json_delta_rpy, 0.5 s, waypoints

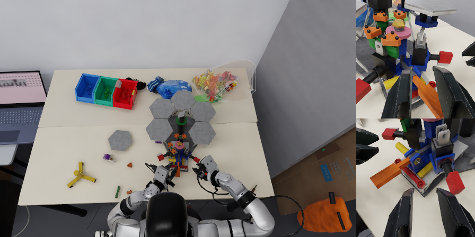R 263 -117 123, 52 64 -56, 68 -71 -19, 25. L 266 -19 136, 79 -57 -23, -56 -82 11, 21. Camera -16 -21 1102, 47 -2 -88, -1 -100 1

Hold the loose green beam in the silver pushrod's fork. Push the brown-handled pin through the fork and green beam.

{"right": {"position": {"x": -16.5, "y": -59.6, "z": -20.0}, "rotation": {"roll": 4.7, "pitch": -3.7, "yaw": -31.4}}, "left": {"position": {"x": -70.2, "y": 107.5, "z": -72.6}, "rotation": {"roll": -7.4, "pitch": 22.8, "yaw": 11.1}}}
